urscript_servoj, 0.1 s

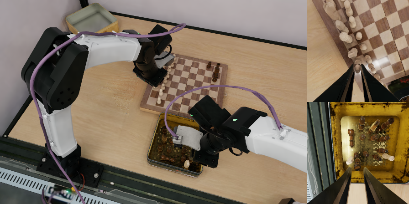R joints 57 83 51 -46 -9 -31, 130 -56 65, -2 26 -97, 100 -1 -2, 25. L joints -25 106 73 -41 1 -1, 360 132 63, 27 -12 -96, -42 -91 0, 13. Camera -119 6 725, 51 14 -85, 27 -96 0
servoj([0.9957, 1.4530, 0.8949, -0.7959, -0.1609, -0.5471]) # right
rq_move(181) # right
servoj([-0.4424, 1.8493, 1.2786, -0.7142, 0.0092, -0.0182]) # left
rq_move(216) # left

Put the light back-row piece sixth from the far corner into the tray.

servoj([0.8987, 1.4292, 1.0736, -0.9862, -0.1749, -0.6043]) # right
rq_move(182) # right
servoj([-0.4726, 1.7152, 1.3461, -0.8997, 0.0157, 0.0157]) # left
rq_move(255) # left
